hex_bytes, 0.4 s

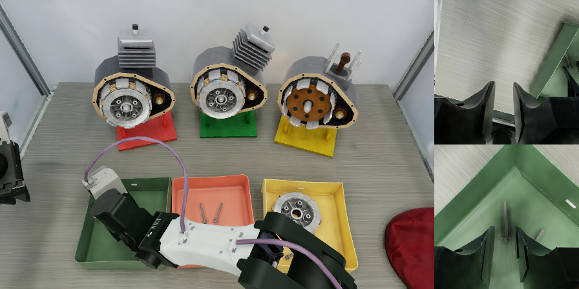R -231 675 301, -60 54 60, 71 0 71, 23. L -392 546 288, -12 93 36, 95 0 32, 23. Camera 709, 0 80 60, 100 0 0

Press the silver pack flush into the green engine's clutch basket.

9388645FE7F97F8803C16800800800800800800BFB
